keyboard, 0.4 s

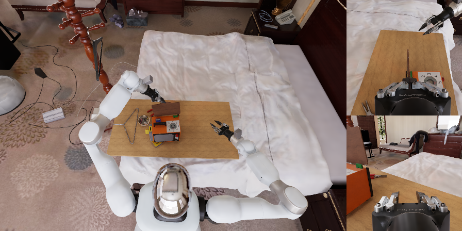R 315 1115 652, -52 34 78, 83 0 56, 41. L -35 963 716, 63 77 5, 8 0 -100, 4. Camera 1411, 2 84 54, 100 -2 0

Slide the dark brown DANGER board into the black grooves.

R> x1 L> a8 f3 s3 x4
